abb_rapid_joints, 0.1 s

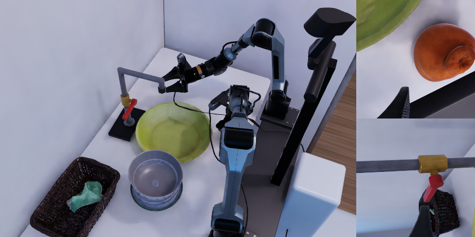R joints 7 105 -43 -46 -59 112, 418 -117 189, 70 70 -14, -10 -10 -99, 60. L joints -75 108 -82 0 60 -51, 114 -80 129, 2 -16 -99, -39 -91 14, 99. Camera -46 754 1186, 27 -57 -78, -90 -43 0
T_ROB_R: MoveAbsJ [6.9,104.8,-42.6,-45.8,-58.6,112.2], vmax, fine, tool0;
T_ROB_R: g_MoveTo 60.1;
T_ROB_L: MoveAbsJ [-74.6,107.8,-81.8,0.0,60.2,-50.7], vmax, fine, tool0;
T_ROB_L: g_MoveTo 99.3;

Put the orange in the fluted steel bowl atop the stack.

T_ROB_R: MoveAbsJ [6.1,102.9,-42.6,-46.0,-61.5,112.2], vmax, fine, tool0;
T_ROB_R: g_MoveTo 60.4;
T_ROB_L: g_MoveTo 99.8;
